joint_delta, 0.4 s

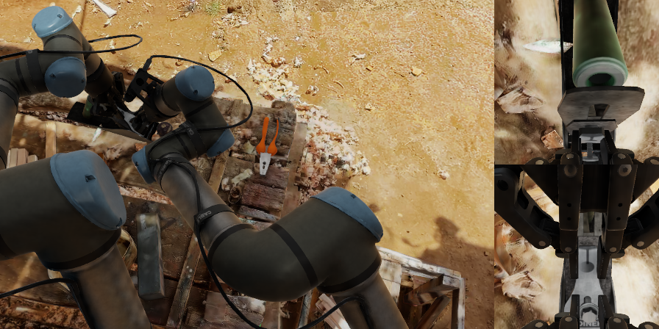R joints -43 -148 -57 -32 113 -30, 663 390 68, 8 65 -76, 99 -12 0, 20. L joints -61 -124 -79 -76 79 -54, 666 430 82, -2 -23 -97, 99 -11 0, 20. Camera 112 -22 1073, 43 9 -90, 20 -98 0

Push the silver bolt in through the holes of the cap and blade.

R503491511498498503490 L500500500500501500490
